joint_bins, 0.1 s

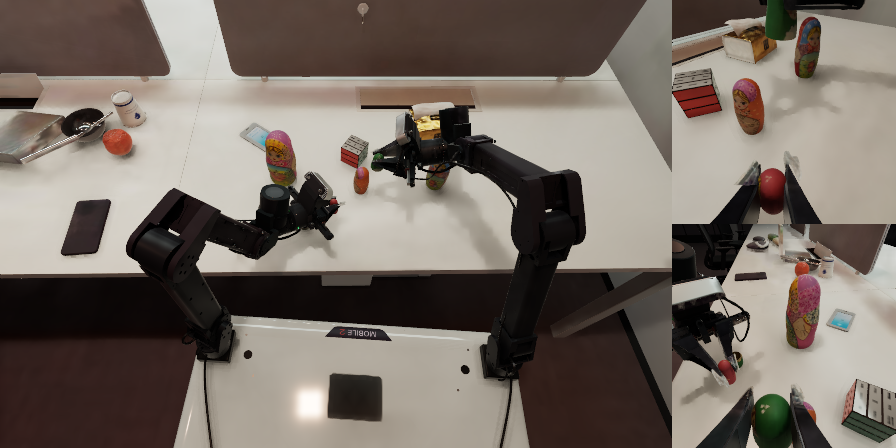R joints 15 112 81 -13 -66 -42, 409 -28 174, 3 96 -29, 100 -4 -1, 23. L joints -25 91 26 46 24 10, 333 69 88, 60 -74 -32, -77 -63 1, 18. Camera -187 45 866, 51 2 -86, 6 -100 1

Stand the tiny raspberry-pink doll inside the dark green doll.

128 128 128 128 128 128 30 146 124 124 122 147 137 8
